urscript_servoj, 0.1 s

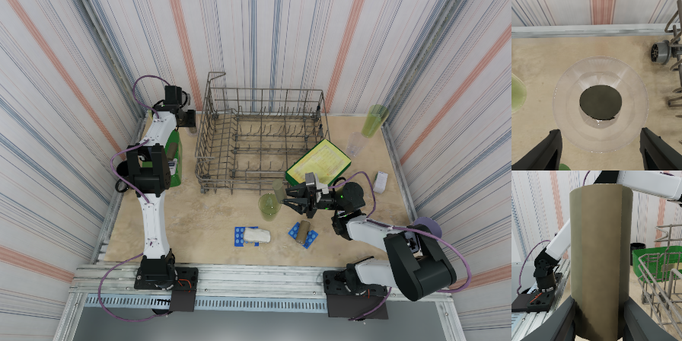R joints 22 74 18 69 -67 15, 195 -62 242, 2 100 9, 100 -1 -6, 29. L joints 1 135 119 -36 1 0, 607 317 117, 62 0 -79, 1 -100 0, 54. Camera -165 10 952, 54 1 -84, 2 -100 0
servoj([0.3875, 1.2991, 0.3171, 1.2024, -1.1715, 0.2698]) # right
rq_move(173) # right
servoj([0.0160, 2.3552, 2.0761, -0.6308, 0.0255, 0.0025]) # left
rq_move(105) # left

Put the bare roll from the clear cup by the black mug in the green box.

servoj([0.4150, 1.3312, 0.3608, 1.2869, -1.1470, 0.3130]) # right
rq_move(203) # right
servoj([0.0160, 2.3534, 2.0810, -0.6309, 0.0254, 0.0022]) # left
